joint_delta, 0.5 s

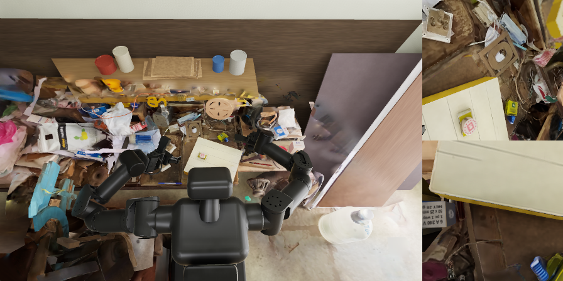R joints -61 -47 83 -84 -13 39 56, 491 -251 8, 3 21 -98, 99 -16 0, 28. L joints -10 65 -15 -134 82 57 21, 413 193 173, 58 -40 -70, -57 -82 0, 106. Camera -149 12 1321, 49 -3 -87, -2 -100 2

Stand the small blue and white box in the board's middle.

R478482496467497526522498 L500500500500500500500501
